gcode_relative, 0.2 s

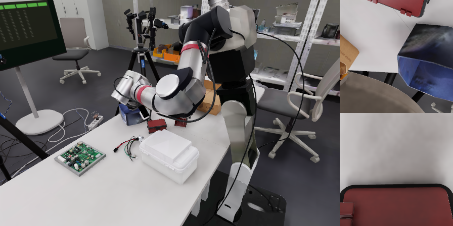R 188 -11 58, -16 48 -86, -96 -29 1, 87. L 275 248 246, 31 -65 -69, 58 71 -41, 45. Camera -332 924 745, 46 -71 -53, -84 -54 0

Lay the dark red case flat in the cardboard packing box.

T1 G91 G1 X-2.3 Y5.6 Z4.9 A-14.2 B-4.1 C0.4 S87.9
T2 G91 G1 X0.0 Y0.0 Z0.0 A0.0 B0.0 C0.0 S0.0
